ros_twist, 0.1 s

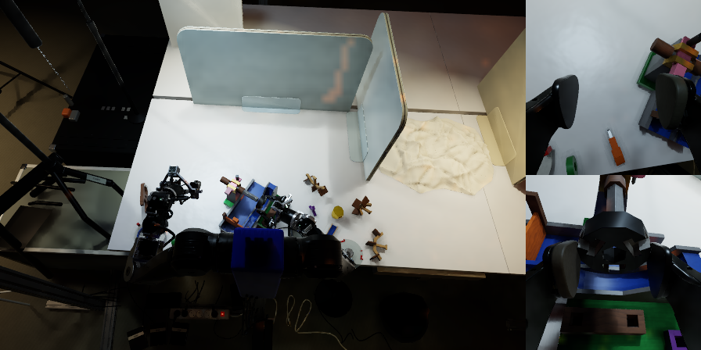R 304 -10 118, 51 82 -25, 86 -49 14, 58. L 319 269 237, 67 -19 -72, -10 -98 18, 70. Camera -200 -13 1278, 48 1 -88, 4 -100 1

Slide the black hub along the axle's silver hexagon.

right_twist: {linear: {x: 0.013, y: 0.021, z: 0.003}, angular: {x: 0.00, y: 0.00, z: 0.00}}
right_gripper: {position: 0.044}
left_twist: {linear: {x: 0.000, y: 0.000, z: 0.000}, angular: {x: 0.00, y: 0.00, z: 0.00}}
left_gripper: {position: 0.070}
